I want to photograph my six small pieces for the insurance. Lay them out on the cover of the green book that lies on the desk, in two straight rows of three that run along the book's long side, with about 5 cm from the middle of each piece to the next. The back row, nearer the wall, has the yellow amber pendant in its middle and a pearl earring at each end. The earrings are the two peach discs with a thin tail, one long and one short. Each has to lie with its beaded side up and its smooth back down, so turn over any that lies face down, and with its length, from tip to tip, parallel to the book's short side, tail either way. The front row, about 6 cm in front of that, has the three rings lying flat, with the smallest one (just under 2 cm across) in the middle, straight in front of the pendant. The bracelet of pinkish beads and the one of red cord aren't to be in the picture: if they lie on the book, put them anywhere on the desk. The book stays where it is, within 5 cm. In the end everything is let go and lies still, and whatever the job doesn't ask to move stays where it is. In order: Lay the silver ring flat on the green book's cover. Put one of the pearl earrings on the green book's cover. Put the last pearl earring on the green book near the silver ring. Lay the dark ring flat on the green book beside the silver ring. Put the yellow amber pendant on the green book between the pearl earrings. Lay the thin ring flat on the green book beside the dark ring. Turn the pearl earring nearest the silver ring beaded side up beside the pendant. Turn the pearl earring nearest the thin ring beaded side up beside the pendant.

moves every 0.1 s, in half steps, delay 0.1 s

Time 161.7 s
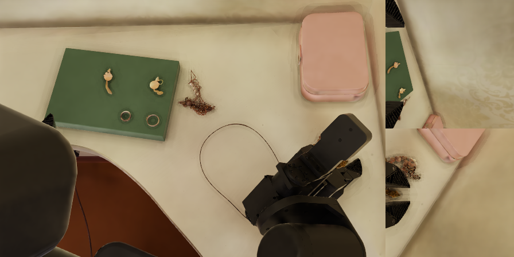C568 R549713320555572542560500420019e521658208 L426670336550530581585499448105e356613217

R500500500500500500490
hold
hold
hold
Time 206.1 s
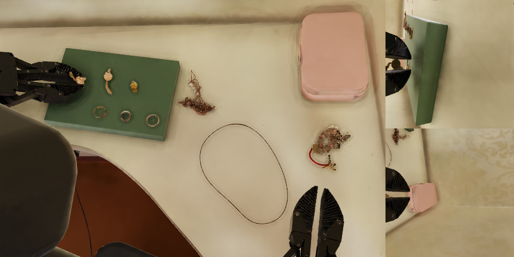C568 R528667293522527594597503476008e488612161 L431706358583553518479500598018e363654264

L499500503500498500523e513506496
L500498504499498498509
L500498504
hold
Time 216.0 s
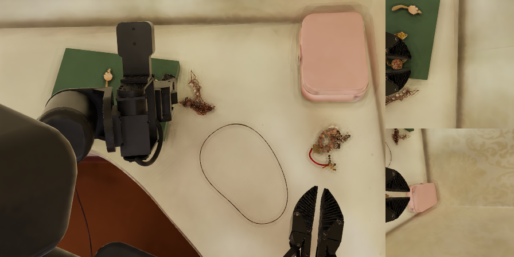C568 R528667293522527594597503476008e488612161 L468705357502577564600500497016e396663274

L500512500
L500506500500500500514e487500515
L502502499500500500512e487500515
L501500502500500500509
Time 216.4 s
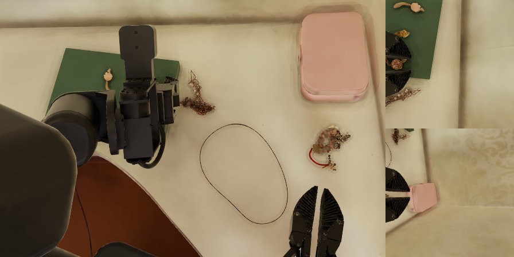C568 R528667293522527594597503476008e488612161 L468707357502577564600500497020e395663275

hold
hold
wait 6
L498490501
L498480501503500501500
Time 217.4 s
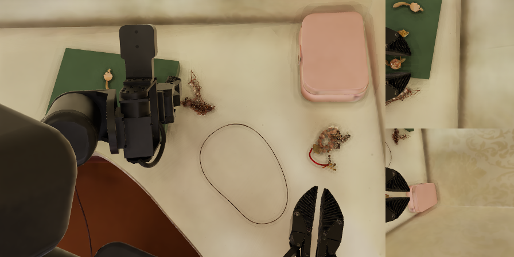C568 R528667293522527594597503476008e488612161 L468707357502577564600500497026e394663276

L479476508513496500505
L463482511521494499505
L447492510527494500500e436492486
L439496511532492502500e434488483
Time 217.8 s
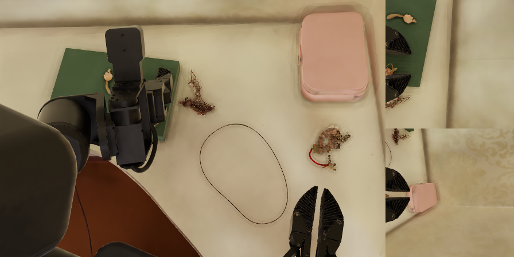C568 R528667293522527594597503476008e488612161 L463703359499569572600500501029e389663274

L441500511530492503500
L451506504524494504500
L460506504519494502500
L468506502516496501500
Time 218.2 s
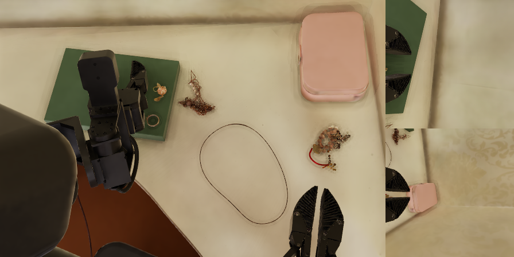C568 R528667293522527594597503476008e488612161 L452701362493552585600500508030e379661271

L473506504512498503500
L477506502510498502500
L482504504510498502500
L485506501508498503500
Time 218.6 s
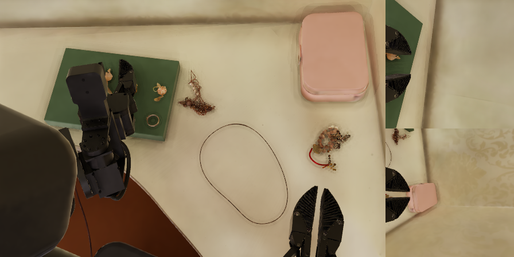C568 R528667293522527594597503476008e488612161 L446702364491544590599500510030e376660269

L487506502505498502500
L487506502505498502500
L486504502507498501500
L491506500
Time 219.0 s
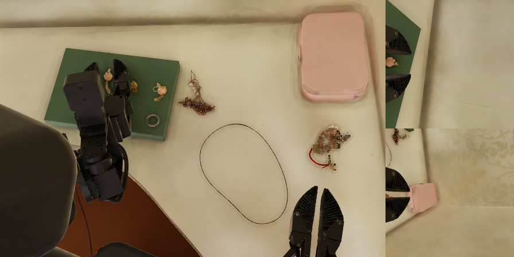C568 R528667293522527594597503476008e488612161 L443702364489539591599500512030e376660268

L497504499
hold
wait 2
L502504499
L502510499
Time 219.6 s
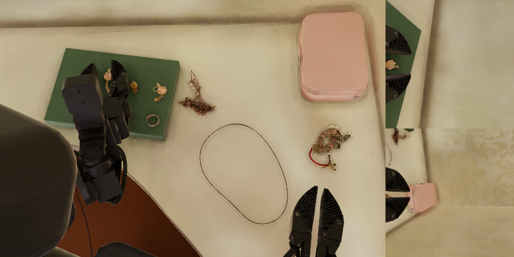C568 R528667293522527594597503476008e488612161 L443703364488538592599500513030e376660268

L502514499
L503512501
L503510501
L503508501
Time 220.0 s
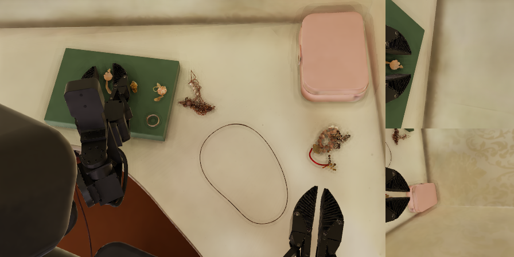C568 R528667293522527594597503476008e488612161 L443706364488538592599501512030e376660268

L503508501
L503506501
L502506499
L502508499
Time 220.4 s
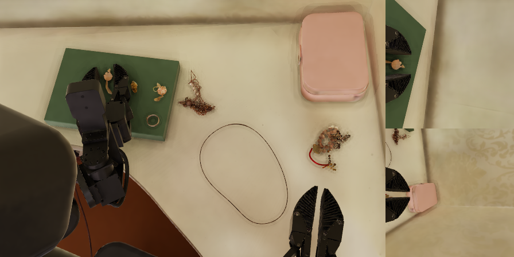C568 R528667293522527594597503476008e488612161 L443707365488538592599500513030e377660268

L502508499e496500511
L500500500
L500500500500500500500
hold
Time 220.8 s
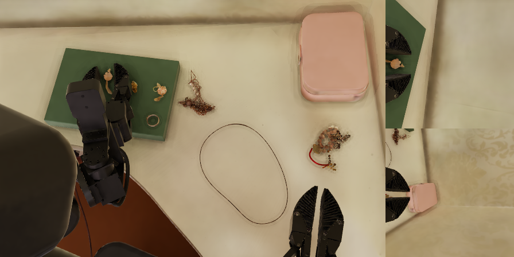C568 R528667293522527594597503476008e488612161 L443707365489537592599500513030e377660269

hold
L500502500500500500478
L500502500500500500478
L500502500500500500484
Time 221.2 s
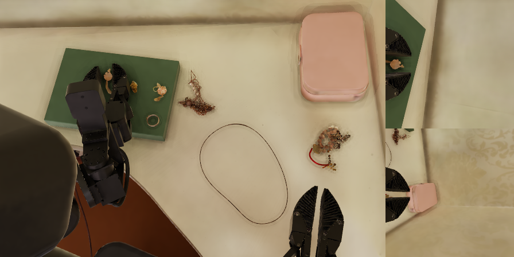C568 R528667293522527594597503476008e488612161 L443707365488537592599500513020e377660269

L499502498500500500493
L499502498500500500493
L502502499500500500493
L502482499
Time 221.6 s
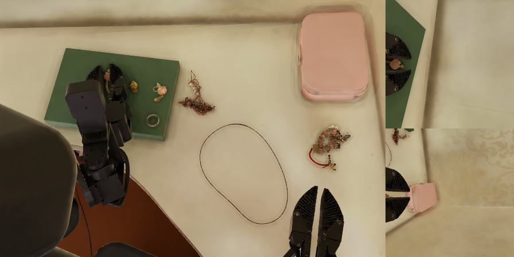C568 R528667293522527594597503476008e488612161 L443707365488537592599499513015e377660269

L500464500
L498470501
L498488501
hold
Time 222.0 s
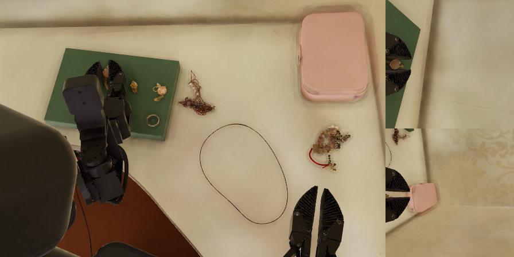C568 R528667293522527594597503476008e488612161 L443703365489537592599499513015e375659269

L498498501
L499496503
L497496504
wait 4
L500484500499500489490
L500470500500502478490
L497470499500504458490
L496478495497506444490
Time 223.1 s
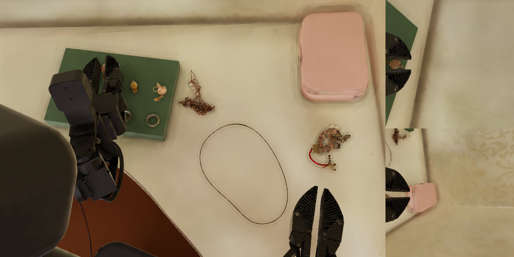C568 R528667293522527594597503476008e488612161 L443699365495538592598486511015e372658268

L491484495493504439490
L491488495489504434490
L490488498484502434490e463474464
L488492497481502436490e461472470
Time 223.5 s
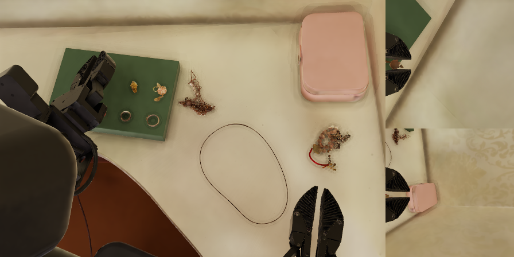C568 R528667293522527594597503476008e488612161 L444695364518542589582443510015e363653263

L488492499476500436490
L488494499473502438490
L491492500470502441490
L490496498465502446490
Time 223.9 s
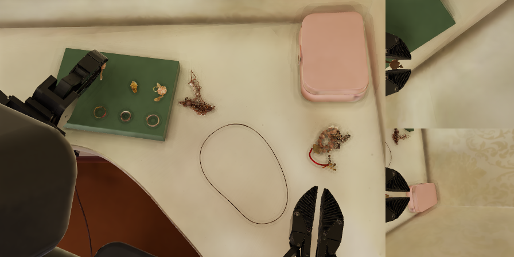C568 R528667293522527594597503476008e488612161 L443695363540544580546415524015e354647261

L493496499461500446490
L490496502458500449490
L490496502453500454490
L487500504451498457490e490492507
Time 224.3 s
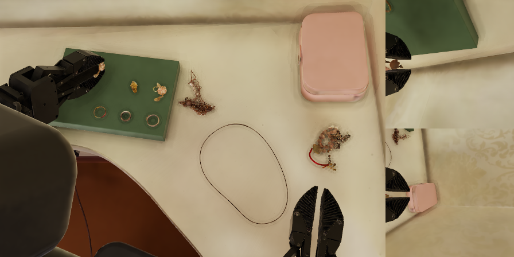C568 R528667293522527594597503476008e488612161 L443695362560547564510416553015e346641263

L487504506448498461490e502504508
L487508506444496462490
L489508510442494468490
L490512507440496471490
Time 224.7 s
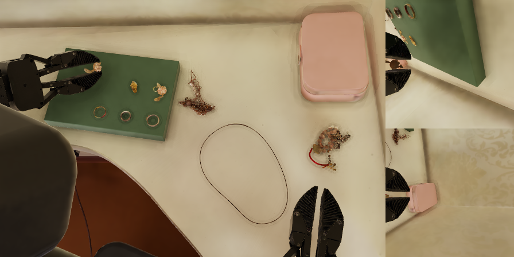C568 R528667293522527594597503476008e488612161 L441696361574551544489445583015e347641265

L492516506440494476490e554550507
L491522509440494482490e599578493
L499524512453492485490
L498530519466492490490
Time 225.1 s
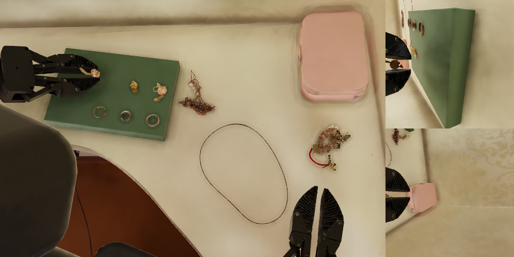C568 R528667293522527594597503476008e488612161 L440701360582554522481489598015e357650267

L498530505482498495490e545526507
L501520506
L502508504500498500529
L501502502500498500529e513506496
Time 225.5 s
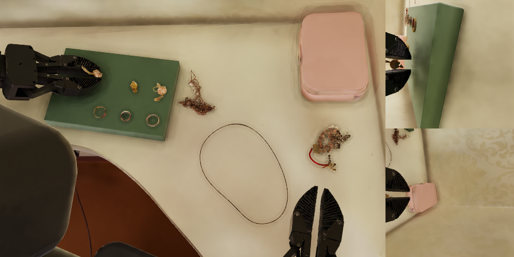C568 R528667293522527594597503476008e488612161 L439706361583553517479501598017e365655269

L503498501499500498524e513506494
L503498501499500498509
hold
hold
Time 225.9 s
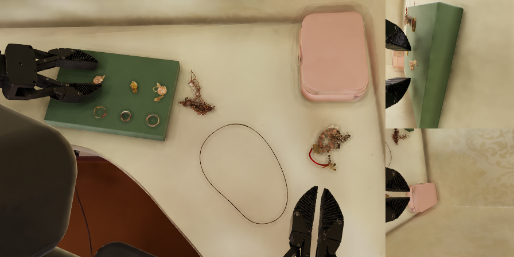C568 R528667293522527594597503476008e488612161 L439706361583553517479501598042e366656268

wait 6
L500488500
L500478500503500501500
L498470501517512507486e517508490
L497468499529522515486e514506493
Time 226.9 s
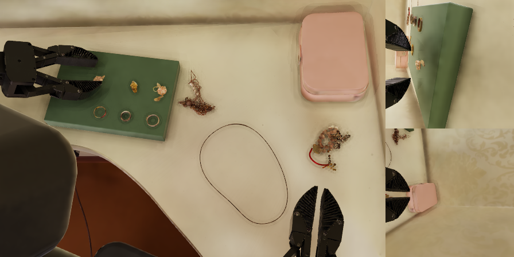C568 R528667293522527594597503476008e488612161 L440703361582554517481498598041e366656268

L503468505542530518489
L501474502549538523500
L499486498549542523500
L501490497547544524500e469484528
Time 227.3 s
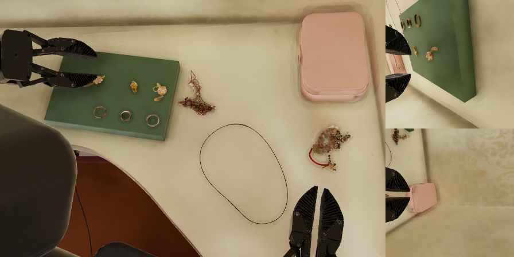C568 R528667293522527594597503476008e488612161 L440697361578560516507466594029e364654270

L497496499547544524500e473484535
L500492500546546522500
L498496501544546523500
L501496502543548521500
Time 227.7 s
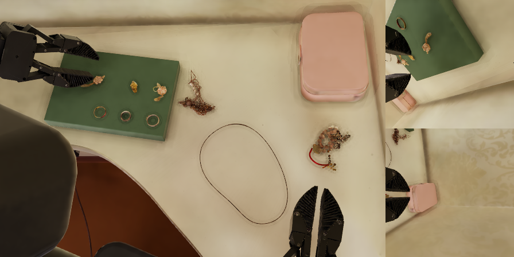C568 R528667293522527594597503476008e488612161 L440696361572568513543441568029e357650278

L500498500542550522500
L498498501542550522500
L499498503541552520500
L499500503539554521500
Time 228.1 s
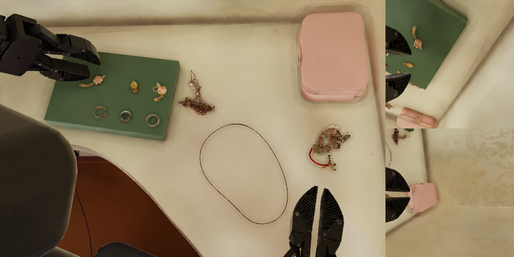C568 R528667293522527594597503476008e488612161 L440696361565575511571435526029e352645289

L500500504539554521500
L500498504536554520500
L499500503534556519500
L500500504535556519500
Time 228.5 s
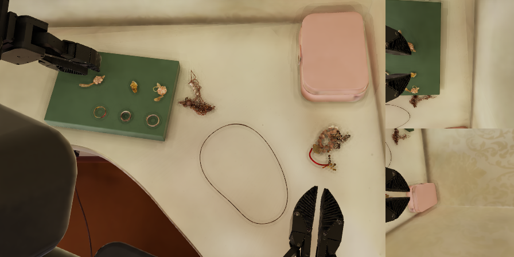C568 R528667293522527594597503476008e488612161 L440696361557582508581446478029e351639301

L502500504534558519500
L504500503531560518500e504464556
L504500505530560517500e495452555
L498506501531560518500
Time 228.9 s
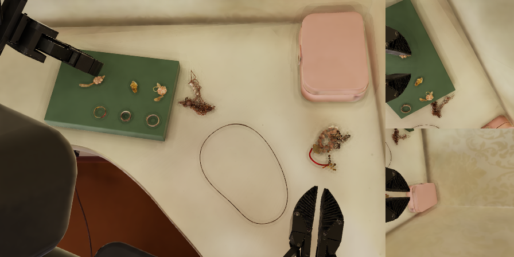C568 R528667293522527594597503476008e488612161 L440697362548587506568467434029e353634312

L502510495528562518500
L502512495526564518500
L502516495521556516500e497446541
L501522493518550514500
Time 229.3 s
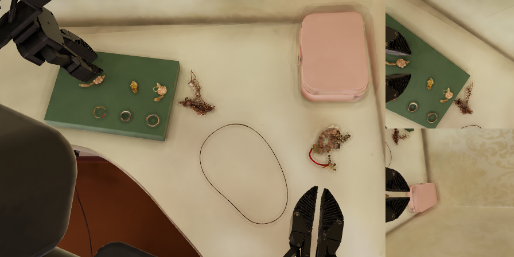C568 R528667293522527594597503476008e488612161 L440700362539592505534490407029e353625321

L498528496512536512500
L499528494508522507500
L500516496504510503500
L497506495
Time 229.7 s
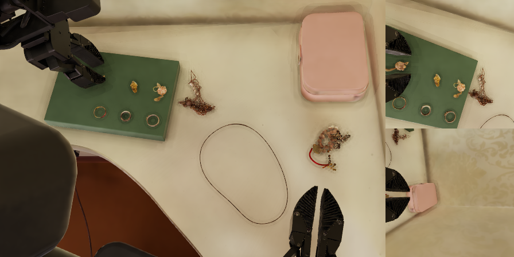C568 R528667293522527594597503476008e488612161 L440705362534594504513500401029e353621325

hold
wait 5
L500506500
L500512500
L499514498
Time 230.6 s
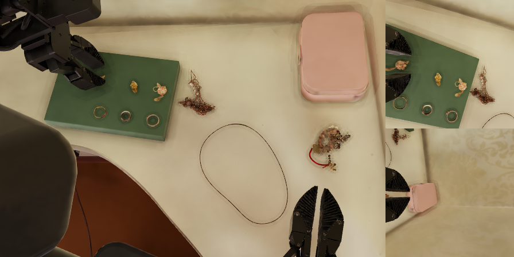C568 R528667293522527594597503476008e488612161 L439705362534594504512500401029e353621325

L501516497
L503514496
L501514497
L501510497
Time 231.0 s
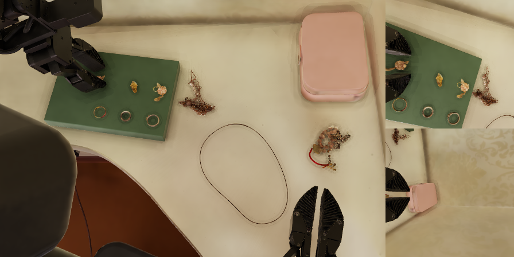C568 R528667293522527594597503476008e488612161 L439708362534594504512500401029e353621324

L501510497
L502508499
L502508499
L500500500
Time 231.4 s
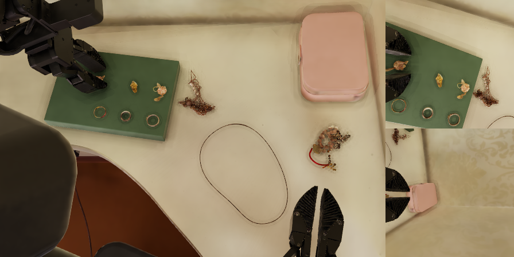C568 R528667293522527594597503476008e488612161 L440709362534594504512500401029e353622324

hold
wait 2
L500502500500500500479
L502500499500500500479
L500502500500500500485
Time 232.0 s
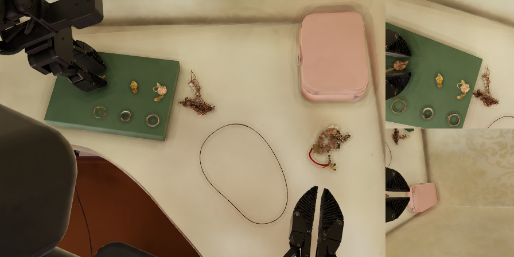C568 R528667293522527594597503476008e488612161 L440709362534594504512500401019e353622324

L500502500500500500494
L500502500500500500494
L500500500500500500494
L500482500
L500464500
L501470506
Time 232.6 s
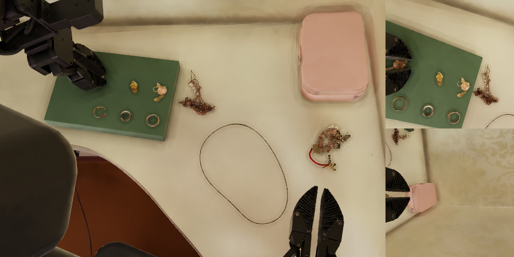C568 R528667293522527594597503476008e488612161 L440707361533594503512499401015e353621324

L501486506
hold
hold
L500498500500492500490
L500498500500486500490
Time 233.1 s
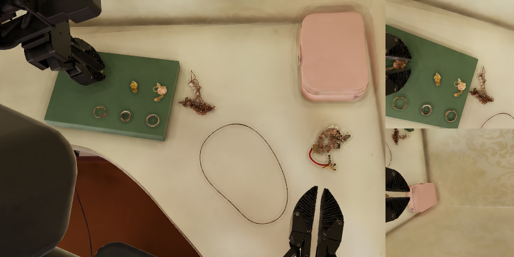C568 R528667293522527594597503476008e488612161 L440705362534594505513500401015e353621325

L506498499499478498490
L509498500500472500490
L509500500500466500490
L509500500499464498490
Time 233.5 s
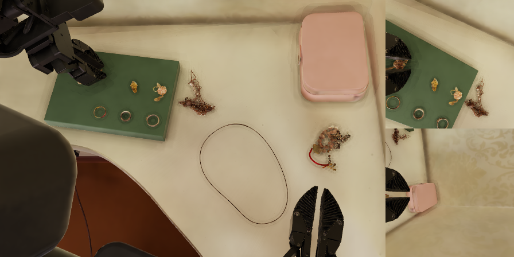C568 R528667293522527594597503476008e488612161 L440705362531594512533501406014e357628322

L506500499498462496490e522544476
L507500501499462498490e520540477
L503502505500462500490
L508504498498462496490
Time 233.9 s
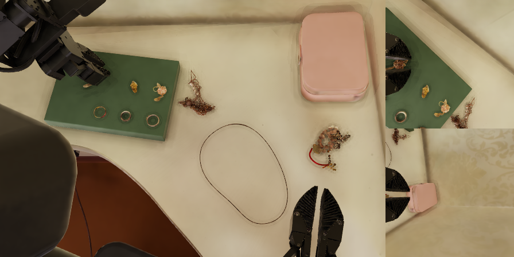C568 R528667293522527594597503476008e488612161 L441704363528594520555502417014e361637318

L505506497496462497490
L506504499497462499490e496504491
L506504499499464498490e487494495
L499506498501466502490
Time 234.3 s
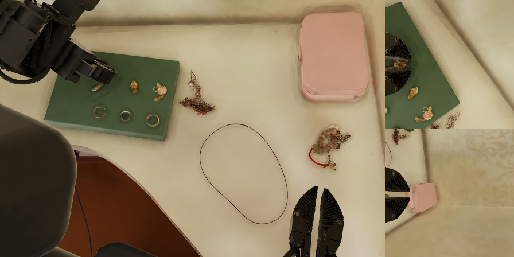C568 R528667293522527594597503476008e488612161 L443705363522594526576500435014e365644312

L505506493498464501490
L508504494497464499490
L507504497499472498490
L505506497499480498490e497502493
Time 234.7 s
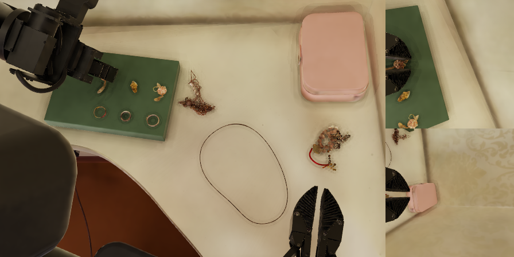C568 R528667293522527594597503476008e488612161 L443706363514594531590501457014e366646309

L504510498499490498490e490492502
L500512500
L500508500
L498502501500500500514
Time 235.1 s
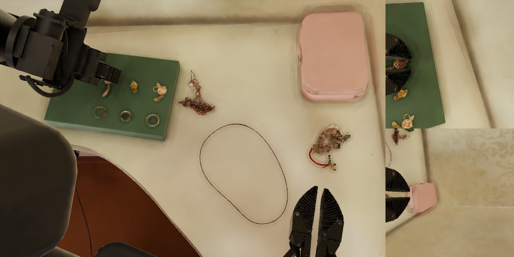C568 R528667293522527594597503476008e488612161 L444708362513594531593500463015e366647308

L500500500500500500513
L500500500500500500510
hold
hold
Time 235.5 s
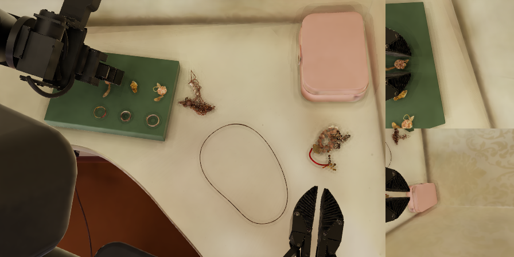C568 R528667293522527594597503476008e488612161 L444708362513594531593500463025e366647308

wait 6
L500492500
L500482500
L497468484502504499500
L495460467502510499500
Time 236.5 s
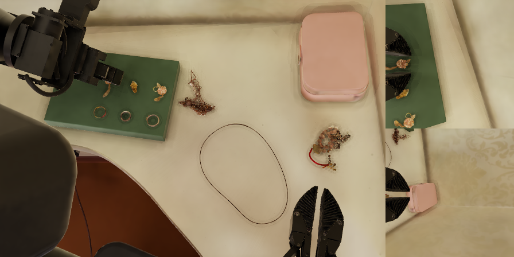C568 R528667293522527594597503476008e488612161 L444706361513594531593500462026e365646308

L493462448501514502500e454466506
L489464441501516502500e449458509
L491470449503514501500
L492474446500514500500
